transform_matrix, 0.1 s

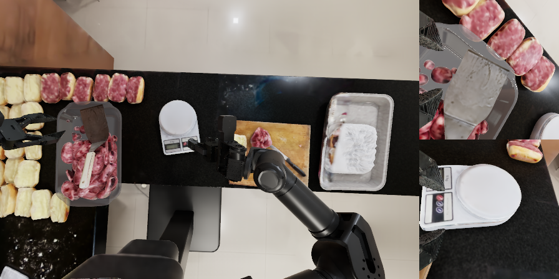R 373 -134 90, 30 48 -82, 13 -88 -47, 57. L 402 389 122, 32 -38 -87, -77 -64 -1, 56. Camera 336 -182 803, 5 1 -100, 4 -100 0
right matrix: 0.947 0.127 0.296 0.373 -0.033 -0.876 0.482 -0.134 0.321 -0.466 -0.825 0.090; gripper: 0.057
left matrix: 0.550 -0.769 0.325 0.402 -0.670 -0.639 -0.379 0.389 0.499 -0.009 -0.866 0.122; gripper: 0.056

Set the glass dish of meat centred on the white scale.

right matrix: 0.946 0.127 0.297 0.373 -0.033 -0.876 0.482 -0.134 0.321 -0.466 -0.825 0.090; gripper: 0.056
left matrix: 0.766 -0.551 0.331 0.359 -0.454 -0.828 -0.328 0.446 0.455 0.101 -0.885 0.119
